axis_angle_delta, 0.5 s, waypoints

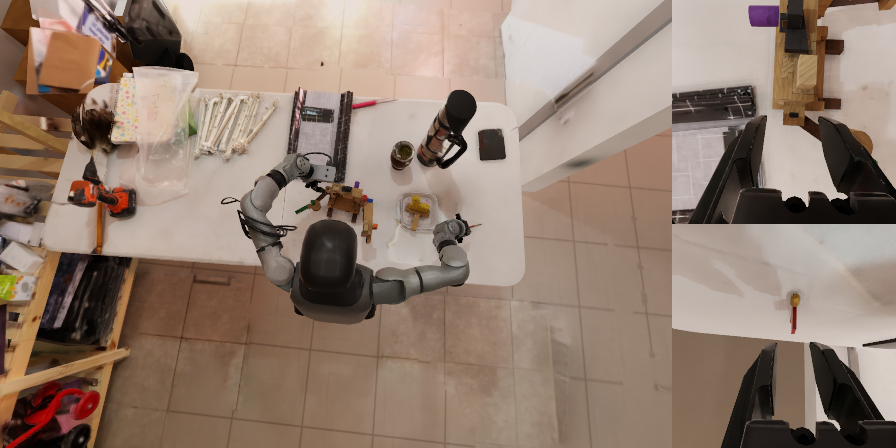R 249 -455 51, 27 -69 -67, 93 37 -1, 26. L 327 70 119, -4 -51 -86, -99 11 -2, 43. Camera -8 -13 1044, 21 3 -98, 12 -99 -1

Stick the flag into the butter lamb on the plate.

right position: 1.7 -3.5 -3.4; rotation: -0.15 -0.30 0.94 3.3; gripper: 2.6
left position: 0.0 0.0 0.0; gripper: 4.5
